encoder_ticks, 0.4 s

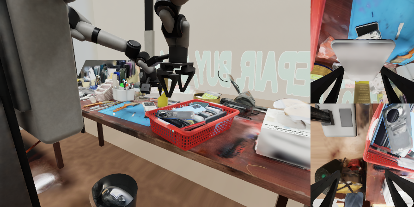R joints -54 73 -75 -142 -6 58 -57, 297 -175 224, -2 1 -100, 100 1 -2, 89. L joints -52 28 -71 -87 -62 -8 -64, 509 72 138, 37 13 -92, -33 94 0, 70. Camera -165 -428 349, 77 56 -30, 59 -81 0
1431,2881,1192,433,1981,2709,1394,89,1461,2370,1241,1061,1348,1953,1325,70

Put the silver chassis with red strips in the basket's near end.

1431,2881,1192,433,1981,2709,1394,89,1439,2377,1222,1041,1316,1883,1377,59
